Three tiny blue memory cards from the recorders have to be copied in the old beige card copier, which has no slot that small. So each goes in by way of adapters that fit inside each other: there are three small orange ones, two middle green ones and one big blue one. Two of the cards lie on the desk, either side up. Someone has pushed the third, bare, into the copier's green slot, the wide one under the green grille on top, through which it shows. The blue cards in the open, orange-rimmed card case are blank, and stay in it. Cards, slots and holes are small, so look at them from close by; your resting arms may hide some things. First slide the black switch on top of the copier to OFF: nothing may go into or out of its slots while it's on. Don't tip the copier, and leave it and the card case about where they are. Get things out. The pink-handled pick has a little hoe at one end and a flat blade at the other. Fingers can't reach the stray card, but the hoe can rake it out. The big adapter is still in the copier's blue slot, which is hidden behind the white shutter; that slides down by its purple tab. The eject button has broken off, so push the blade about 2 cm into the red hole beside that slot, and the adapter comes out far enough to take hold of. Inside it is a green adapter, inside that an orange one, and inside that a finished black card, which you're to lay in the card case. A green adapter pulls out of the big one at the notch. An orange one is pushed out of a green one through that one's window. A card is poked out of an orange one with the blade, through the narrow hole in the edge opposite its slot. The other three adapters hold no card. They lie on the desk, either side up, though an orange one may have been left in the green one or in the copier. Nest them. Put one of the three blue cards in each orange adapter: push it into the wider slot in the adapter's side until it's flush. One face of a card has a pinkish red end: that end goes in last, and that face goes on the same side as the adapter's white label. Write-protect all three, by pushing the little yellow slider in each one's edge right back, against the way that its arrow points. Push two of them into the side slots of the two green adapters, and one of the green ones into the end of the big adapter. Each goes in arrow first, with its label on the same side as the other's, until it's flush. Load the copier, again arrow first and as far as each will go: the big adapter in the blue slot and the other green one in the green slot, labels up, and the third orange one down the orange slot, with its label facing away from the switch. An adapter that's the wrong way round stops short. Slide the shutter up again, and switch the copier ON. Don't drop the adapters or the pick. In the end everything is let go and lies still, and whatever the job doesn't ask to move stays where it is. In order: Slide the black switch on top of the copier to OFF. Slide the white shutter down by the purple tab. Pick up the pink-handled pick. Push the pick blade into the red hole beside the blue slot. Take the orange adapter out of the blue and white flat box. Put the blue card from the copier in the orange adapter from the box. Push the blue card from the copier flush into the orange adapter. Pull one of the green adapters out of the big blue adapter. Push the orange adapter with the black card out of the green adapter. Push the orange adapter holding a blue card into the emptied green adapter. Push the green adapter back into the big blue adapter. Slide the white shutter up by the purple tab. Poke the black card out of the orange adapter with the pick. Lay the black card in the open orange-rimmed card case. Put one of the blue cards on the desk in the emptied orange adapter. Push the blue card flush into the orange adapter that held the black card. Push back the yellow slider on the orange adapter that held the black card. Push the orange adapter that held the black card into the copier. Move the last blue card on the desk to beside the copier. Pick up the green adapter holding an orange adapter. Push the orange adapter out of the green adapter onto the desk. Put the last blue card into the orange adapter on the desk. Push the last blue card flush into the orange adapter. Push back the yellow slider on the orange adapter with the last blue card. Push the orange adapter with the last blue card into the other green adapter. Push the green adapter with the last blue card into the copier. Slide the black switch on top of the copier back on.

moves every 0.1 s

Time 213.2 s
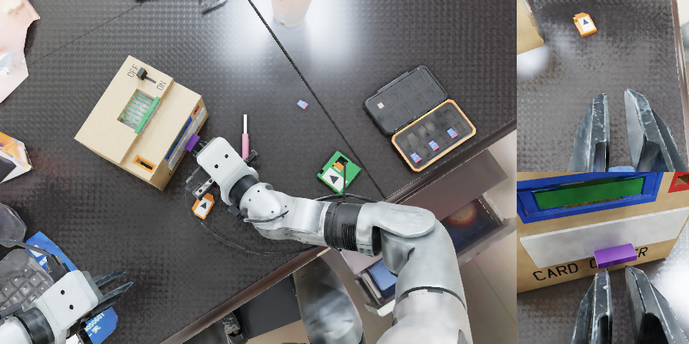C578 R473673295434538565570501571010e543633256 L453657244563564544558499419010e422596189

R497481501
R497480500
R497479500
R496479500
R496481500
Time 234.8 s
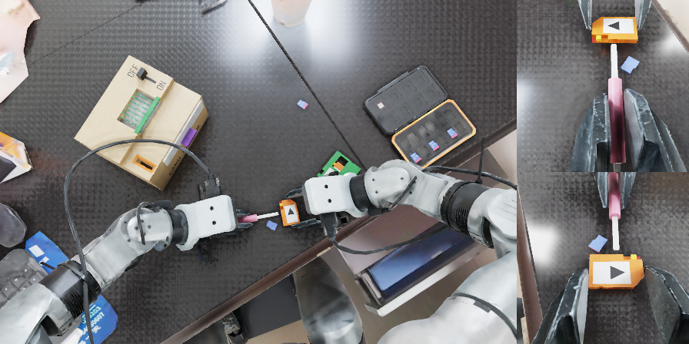C578 R510675269420558485482502598039e567614254 L494676266580558514518499402009e434624227

R499498503
R499499503
R499499502
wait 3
L501499501
L501498503
L501498503
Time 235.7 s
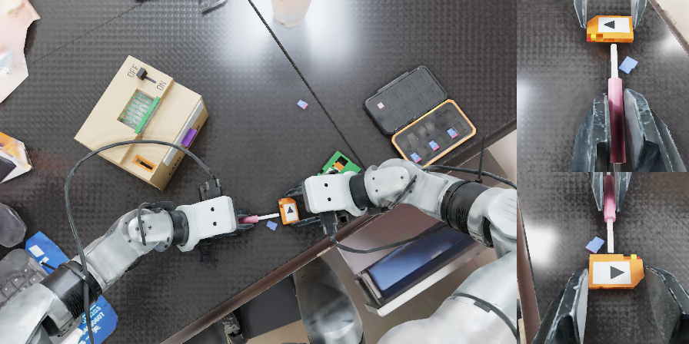C578 R509675269420558485482501598039e567614254 L495676266580558514518498402009e434624227

L501498503
L499499503
L500499503
L500498503
L500498503
L499498503
L499498503
L499498503
L499498503
L499498503
L500499503
L499499502
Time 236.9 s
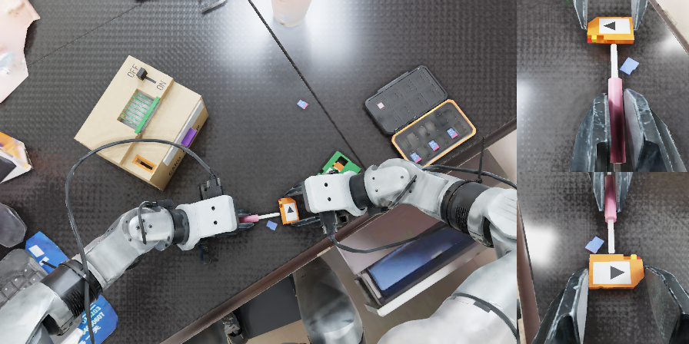C578 R509675269420558485483501598039e567614254 L495676266580558514518499402009e434624227

L500499502
hold
L501499501
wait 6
L501499502
L501499502
hold
hold
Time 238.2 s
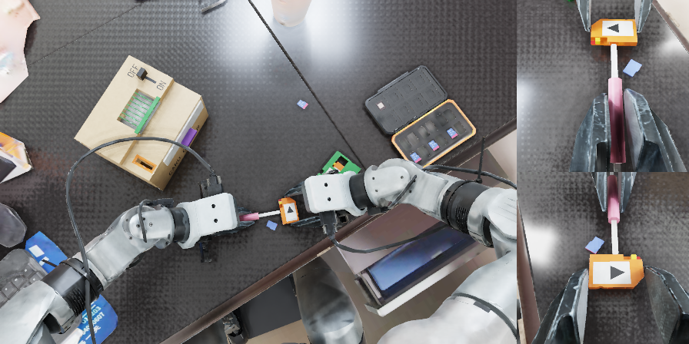C578 R509675269420558485483501598039e567614254 L495676267580558514518499402009e434624228

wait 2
L501499501
L503499501
L505500501
L506500501
L506500501
L505500501
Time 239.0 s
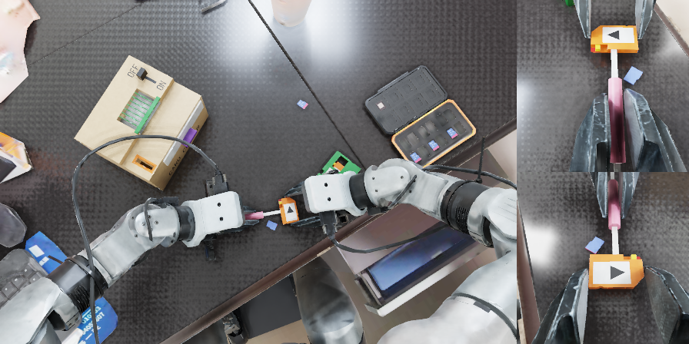C578 R509675269420558485483501598039e567614254 L497676267580558513518498402009e435624229

L506500501
L507500501
L507500501
L506500501
L504500501
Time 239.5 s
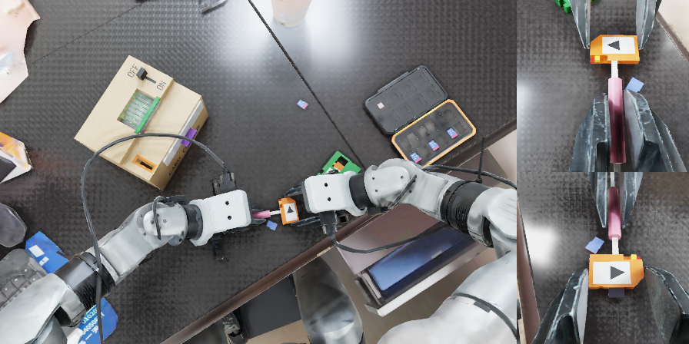C578 R509675269420558485483501598039e567614254 L499675268580558513518498402009e436624230

hold
hold
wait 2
L494500499
L489500498
L482499496
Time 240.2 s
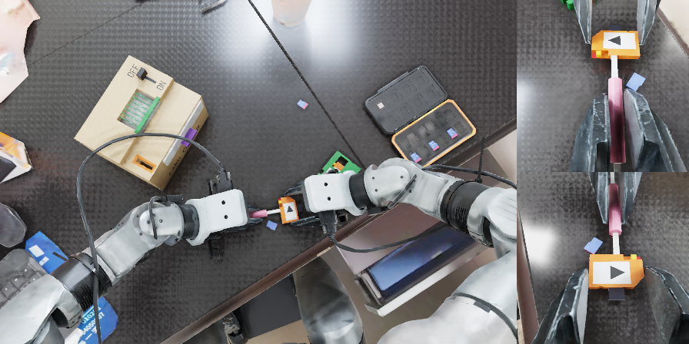C578 R509675270420558486483501599039e567614255 L497675268580558514518499402009e436624229

L480499495
L480498494
L484497494
L491498494
L497499495
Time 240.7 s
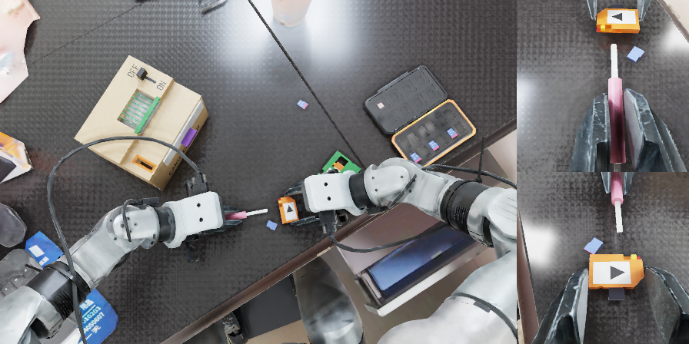C578 R509675270420558485483501598039e567614255 L490674267580559515519499402009e432622226

L500500496
L500500497
L500501497
L500501497
L500501497
L500501497
L500501497
L500501497
L500501498
hold
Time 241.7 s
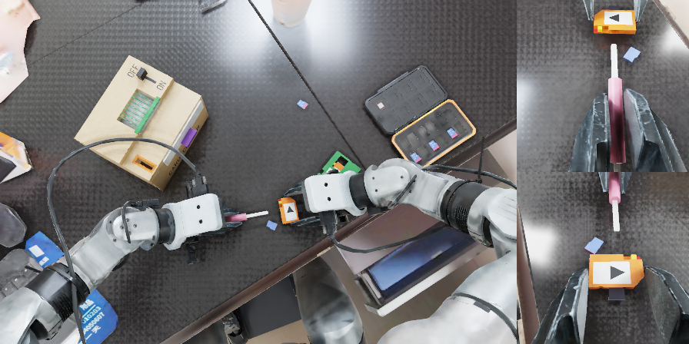C578 R509675269420558485483501598039e567614255 L490674266580558514518499402009e432622226

hold
hold
L500493499
L500486499
L502484497500489501491
L506485495500478500491
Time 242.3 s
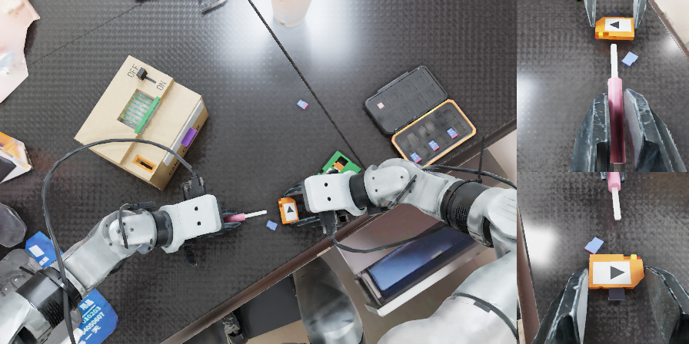C578 R509675269420558485483501598039e567614254 L490671266578559520525500403009e430620224

R500493500 L503493495500466500491
R500486500 L501500497499460499491
R494483505500510500490 L486504513499458500491
R487484510500521501490 L473503528500458500491
R481492514500533501490 L467505534500464501491
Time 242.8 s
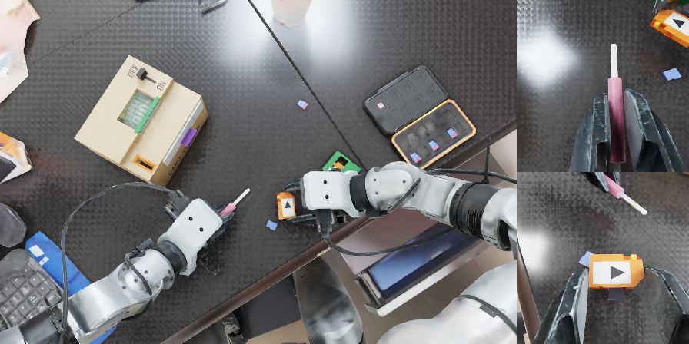C578 R508671271419559493492501600039e569609254 L486671269557559557571500430009e427622217

R478499516500540501490 L470507531499471500491
R478504517499543500490 L479512520499483501491
R478504517499542500490 L488515510500491500491
R483505516500536500490 L495511503500497500491
R487506513500530500490 L498505502
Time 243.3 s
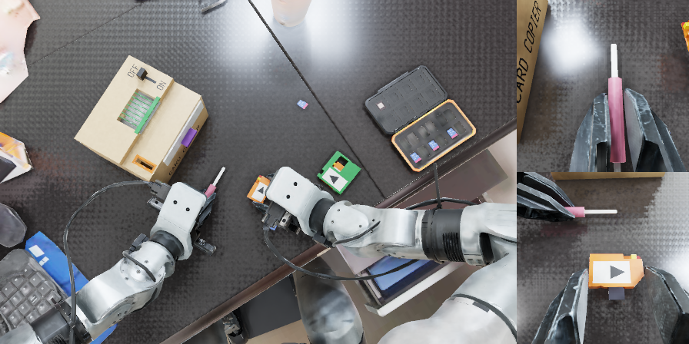C578 R498672278431558543553502584039e567616254 L478675277540559570587499451009e429626216

R494509509501518499490
R497511506501509500490
R501508505501504499490
R500503503
R498498502
